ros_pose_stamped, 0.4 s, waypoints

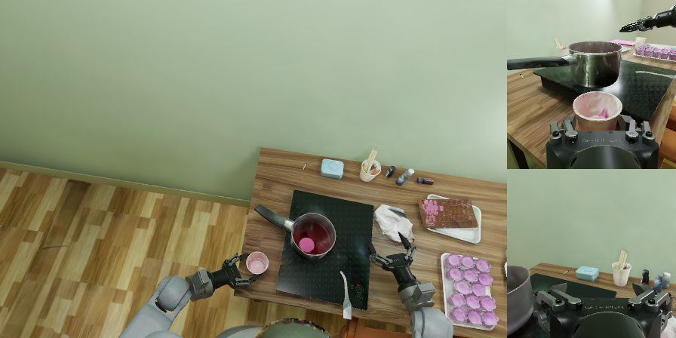R 423 -340 179, 93 26 -25, 27 -96 -1, 102. L 313 52 91, 46 -80 -38, -87 -50 0, 66. Camera 33 54 1288, 47 3 -88, 9 -100 1
right_pose: {position: {x: 0.4232, y: -0.3397, z: 0.1790}, orientation: {x: -0.783, y: -0.102, z: -0.607, w: 0.088}}
right_gripper: {position: 0.1018}
left_pose: {position: {x: 0.3128, y: 0.0518, z: 0.0913}, orientation: {x: 0.719, y: -0.416, z: 0.482, w: 0.280}}
left_gripper: {position: 0.0656}

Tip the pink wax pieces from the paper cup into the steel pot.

left_pose: {position: {x: 0.3136, y: 0.0523, z: 0.0642}, orientation: {x: 0.717, y: -0.416, z: 0.484, w: 0.280}}
left_gripper: {position: 0.0634}
